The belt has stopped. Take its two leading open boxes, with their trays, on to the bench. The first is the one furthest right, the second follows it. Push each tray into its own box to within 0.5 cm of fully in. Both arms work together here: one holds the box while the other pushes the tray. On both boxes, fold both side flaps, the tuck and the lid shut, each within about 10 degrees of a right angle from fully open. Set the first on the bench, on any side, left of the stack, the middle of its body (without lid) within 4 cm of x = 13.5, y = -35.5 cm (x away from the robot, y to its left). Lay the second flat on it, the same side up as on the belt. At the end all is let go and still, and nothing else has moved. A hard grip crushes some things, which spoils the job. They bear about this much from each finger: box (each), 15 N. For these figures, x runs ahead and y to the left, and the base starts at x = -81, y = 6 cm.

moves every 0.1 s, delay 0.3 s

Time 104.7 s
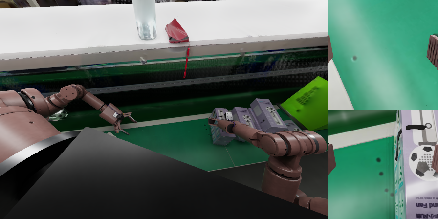C552 R573628329507573568599501489080e589616237 L453645323565572476465500406080e351596301 E520553

hold
hold
hold
hold
hold
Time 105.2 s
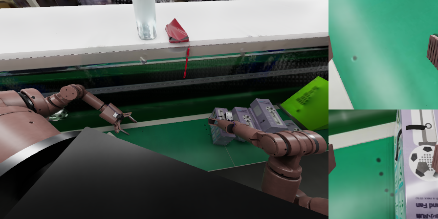C552 R573628329507573568599501489080e589616237 L453645323565572476465500406080e351596301 E520553

hold
hold
hold
hold
hold
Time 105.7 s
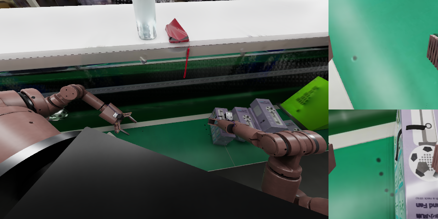C552 R573628329507573568599501489080e589616237 L453645323565572476465500406080e351596301 E520553

done
